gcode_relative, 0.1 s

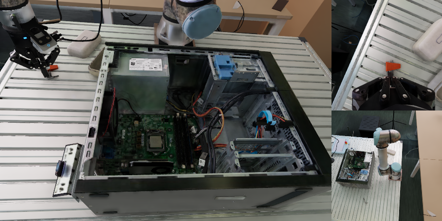R 247 -429 17, 0 0 -100, -39 92 0, 3. Camera 735 -123 484, -59 11 -80, 5 99 10

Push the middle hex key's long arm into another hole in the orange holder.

G91 G1 X0.0 Y0.1 Z-0.4 A0.0 B0.0 C0.0 S15.0
